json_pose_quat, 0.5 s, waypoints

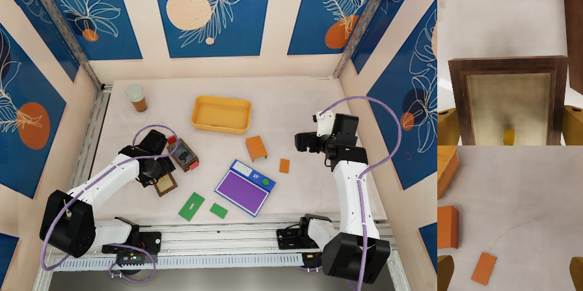R 295 -334 203, 70 7 -71, 8 -100 -1, 90. L 230 216 75, 24 -2 -97, 48 -87 14, 76. Camera -172 -12 961, 51 0 -86, -2 -100 -2
{"right": {"position": [0.295, -0.334, 0.203], "rotation": [0.021, -0.924, -0.037, -0.381], "gripper": 0.090}, "left": {"position": [0.230, 0.216, 0.075], "rotation": [0.041, 0.959, 0.255, 0.116], "gripper": 0.076}}

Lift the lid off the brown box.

{"right": {"position": [0.294, -0.334, 0.201], "rotation": [0.020, -0.924, -0.037, -0.380]}, "left": {"position": [0.212, 0.230, 0.043], "rotation": [-0.017, 0.965, 0.250, 0.079], "gripper": 0.070}}
